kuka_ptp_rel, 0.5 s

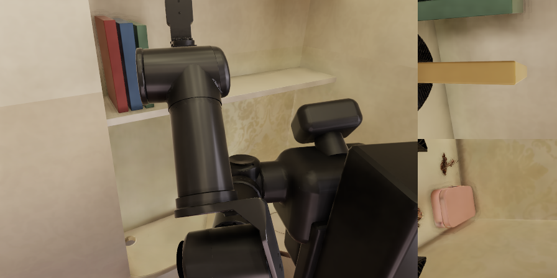R joints 73 -7 -6 -149 -8 -3 5, 262 -225 192, 95 13 -28, 13 -99 -2, 105. L joints 97 17 167 -121 158 57 -1, 205 354 744, 98 1 -20, 2 -100 2, 18. Camera -509 377 914, 87 -12 -48, -14 -99 0

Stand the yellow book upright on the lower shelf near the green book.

L: PTP_REL {A1 1.61, A2 0.06, A3 0.85, A4 0.52, A5 0.79, A6 -0.20, A7 2.81}
L: GRIP(0.0)
